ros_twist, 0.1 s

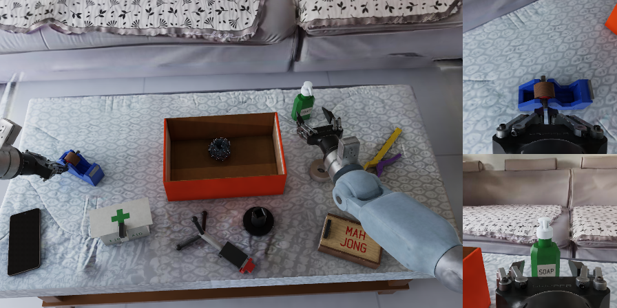R 788 -246 75, 95 17 -26, 18 -98 -1, 70. L 659 393 46, 41 -28 -87, -56 -83 1, 7. Camera 116 -3 967, 52 -2 -85, -5 -100 0

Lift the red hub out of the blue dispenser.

right_twist: {linear: {x: 0.000, y: 0.000, z: 0.000}, angular: {x: 0.00, y: 0.00, z: 0.00}}
right_gripper: {position: 0.071}
left_twist: {linear: {x: -0.002, y: -0.003, z: -0.001}, angular: {x: 0.00, y: 0.00, z: 0.00}}
left_gripper: {position: 0.000}
